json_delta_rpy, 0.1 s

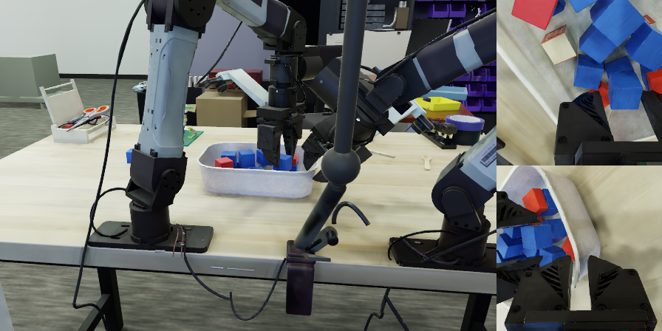R 193 -28 58, 62 32 -72, -40 -66 -64, 17. L 254 42 65, -2 1 -100, 88 -47 -2, 45. Camera -547 22 349, 93 10 -36, 11 -99 0

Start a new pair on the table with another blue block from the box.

{"right": {"grip": 0.17}, "left": {"position": {"x": 0.2, "y": -0.4, "z": -0.4}}}
